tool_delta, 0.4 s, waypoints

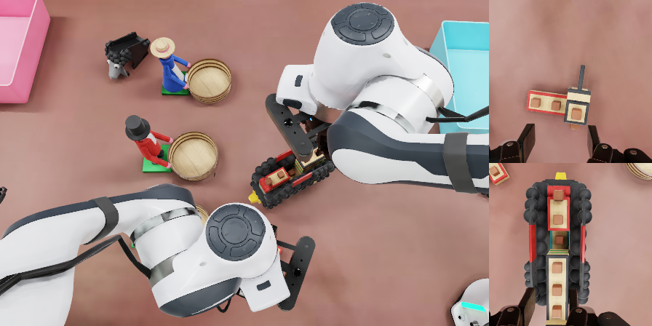R 132 690 311, 0 100 2, -49 -2 87, 36. L 17 782 81, 11 99 -1, -40 4 -92, 52. Camera 896, -2 93 36, 100 2 0

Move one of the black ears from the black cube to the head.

R500500500500500500499 L502510508495489511499
